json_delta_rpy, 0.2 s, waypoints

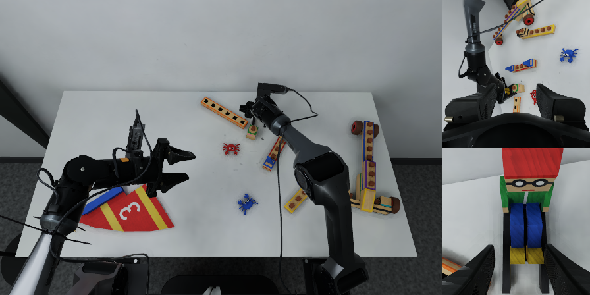R 537 -131 39, 51 -8 -86, -15 -99 1, 51. L 230 92 282, 29 -81 -52, -58 28 -77, 53. Camera -4 14 884, 42 -1 -91, 1 -100 1

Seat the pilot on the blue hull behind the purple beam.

{"right": {"position": {"x": 4.2, "y": -3.1, "z": -1.3}, "rotation": {"roll": 0.1, "pitch": -0.3, "yaw": -0.6}}, "left": {"position": {"x": 0.0, "y": 0.0, "z": -0.2}, "rotation": {"roll": 0.1, "pitch": 0.0, "yaw": -0.1}, "grip": 0.52}}
